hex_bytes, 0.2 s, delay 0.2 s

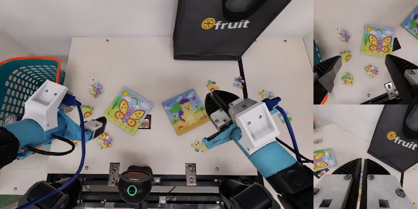R 142 354 122, -35 44 83, 85 -22 47, 4. L -211 418 91, 19 88 44, 93 -2 -37, 94. Camera 585, -1 96 28, 100 1 0

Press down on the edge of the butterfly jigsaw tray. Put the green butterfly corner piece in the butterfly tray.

7335C592E9C98A874AF6580A8D39C47E16EA897000
